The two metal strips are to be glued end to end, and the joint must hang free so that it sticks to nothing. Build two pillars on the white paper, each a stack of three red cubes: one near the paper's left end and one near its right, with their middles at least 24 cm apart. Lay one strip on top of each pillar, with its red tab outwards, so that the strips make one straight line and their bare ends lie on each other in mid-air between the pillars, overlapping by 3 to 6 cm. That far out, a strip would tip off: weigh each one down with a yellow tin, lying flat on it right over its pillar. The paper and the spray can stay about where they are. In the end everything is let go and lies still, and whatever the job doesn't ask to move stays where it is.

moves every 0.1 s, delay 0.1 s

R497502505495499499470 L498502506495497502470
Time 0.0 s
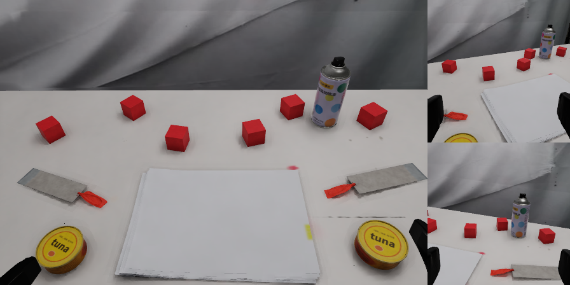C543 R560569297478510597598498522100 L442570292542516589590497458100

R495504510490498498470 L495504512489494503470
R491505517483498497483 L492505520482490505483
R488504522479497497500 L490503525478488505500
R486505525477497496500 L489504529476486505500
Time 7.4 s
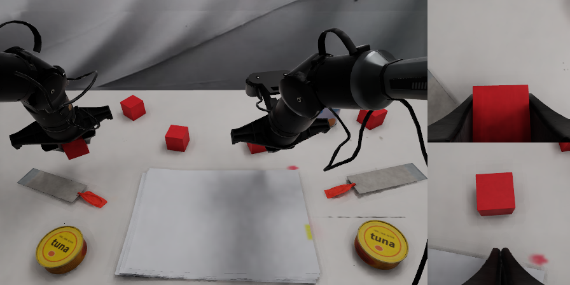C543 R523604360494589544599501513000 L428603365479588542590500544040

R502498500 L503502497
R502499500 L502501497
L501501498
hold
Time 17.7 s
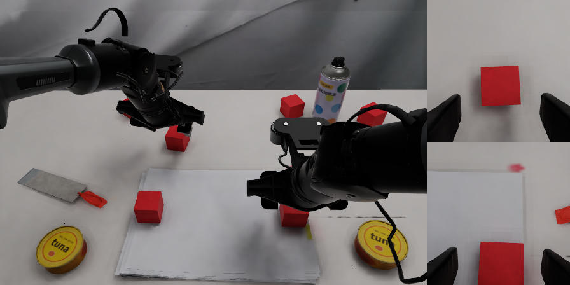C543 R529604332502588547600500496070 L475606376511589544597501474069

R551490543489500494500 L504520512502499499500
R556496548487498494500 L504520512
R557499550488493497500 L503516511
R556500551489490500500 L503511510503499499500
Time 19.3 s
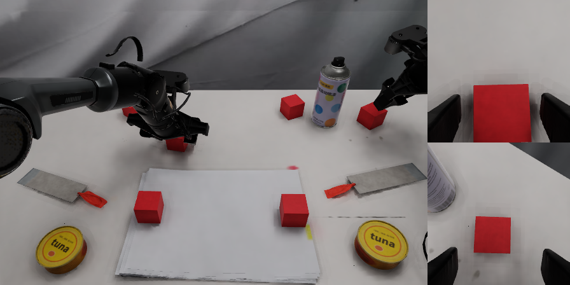C543 R589601389479588542588498548070 L476616380511588546597501476069

R495496500
R494496500
R495497500
R497498500
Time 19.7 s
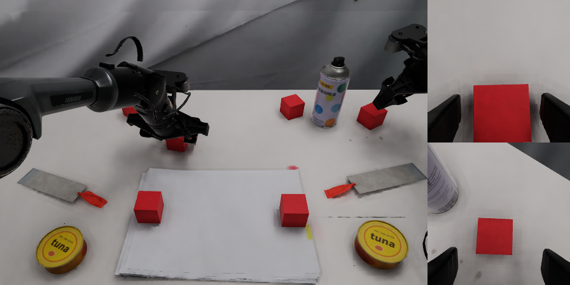C543 R589600389478588542587498548070 L476616380511588546597501476069

hold
hold
hold
L500500500500500500460
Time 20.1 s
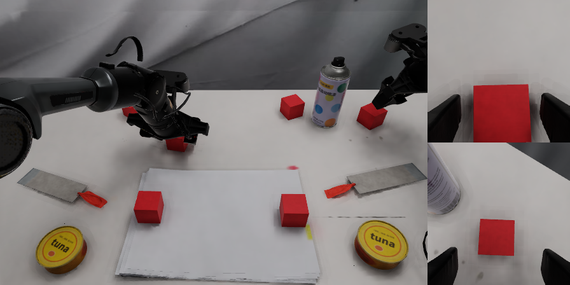C543 R588600389478588542587499548070 L476616380511588546597501476069

L500500500500500500460
L500500500500500500460
L500500500500500500461
L500500500500500500461
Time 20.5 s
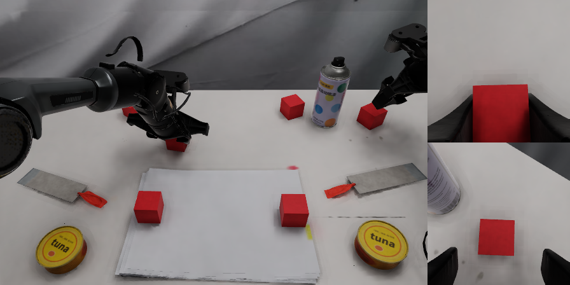C543 R588600389478588542587499548070 L476616380511588546597501476040

L500500500500500500461
R499504502 L498487497
R498509503 L497474494
R496516506 L495461482500499500490
R495522508500501500500 L492453470499498500490
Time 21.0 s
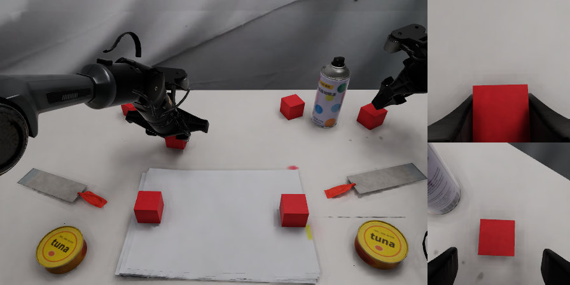C543 R588601389477588542587499549070 L476612380511588546597501476040

R495526510 L488462449499495500490
R495526511 L486474433498492501490
R496526511 L487484423498491500490
R496525512501502500500 L488486421499491500490
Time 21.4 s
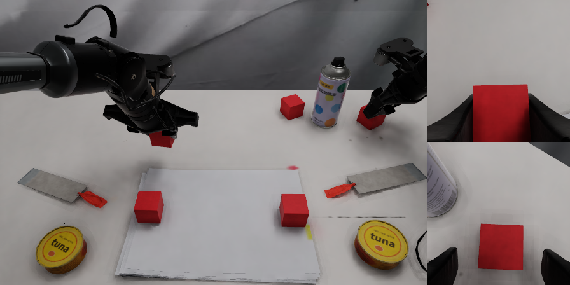C543 R586609391477588541587500549070 L472599364508588546598501482040

R497519511 L489491426500491499490
R498515509 L490497430501490499490
R499508507 L492505450500492499490
R500503505 L495511467500495499490
